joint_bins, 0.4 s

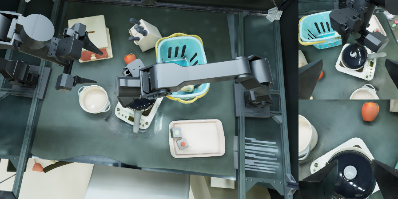R joints 6 120 111 -65 21 59, -19 -1 158, 31 32 -89, 62 -78 -6, 45. L joints 0 70 73 -43 0 1, -19 117 294, -3 -77 -64, -100 5 -2, 86. Camera -237 -57 859, 23 2 -97, 9 -100 0

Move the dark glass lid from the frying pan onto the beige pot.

130 137 132 123 129 140 136 128 128 128 128 128 128 255
